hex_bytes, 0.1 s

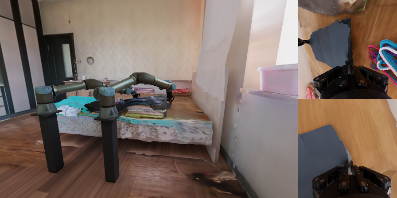R 299 370 1669, 17 98 13, 90 -10 -42, 10. L -134 354 1748, 55 82 17, -83 55 3, 10. Camera 438, 0 18 98, 100 0 0

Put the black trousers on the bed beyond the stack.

7FF80080E800800800FFD7FD807807800800800FFA
